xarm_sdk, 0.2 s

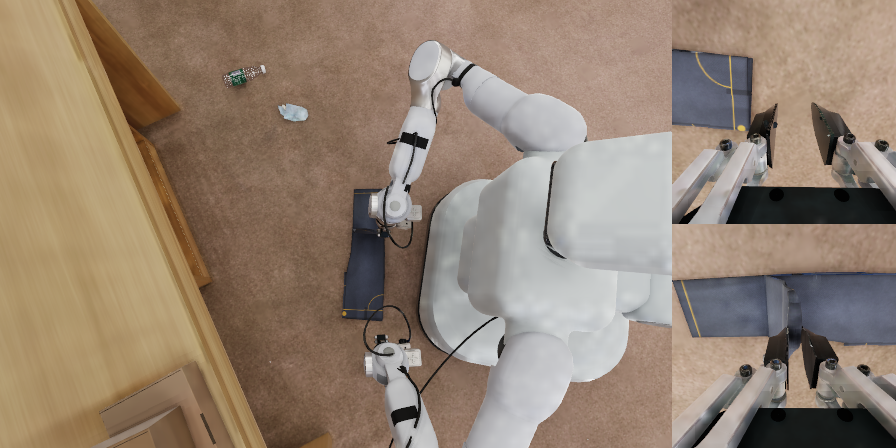R 258 -65 177, -2 8 -100, -15 99 8, 11. L 195 298 167, -1 1 -100, -21 98 1, 31. Camera 363 163 1441, 3 -17 -98, -98 -19 0
right.set_servo_cartesian([257.6, -65.4, 176.8, 175.5, -0.2, -171.2])
right.set_gripper_position(95)
left.set_servo_cartesian([195.4, 298.4, 166.7, 179.5, -0.4, -167.8])
left.set_gripper_position(270)

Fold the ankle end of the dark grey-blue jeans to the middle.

right.set_servo_cartesian([255.3, -36.8, 168.2, 173.0, -0.2, -171.6])
right.set_gripper_position(0)
left.set_servo_cartesian([195.2, 298.4, 166.6, 179.5, -0.4, -167.8])
left.set_gripper_position(279)
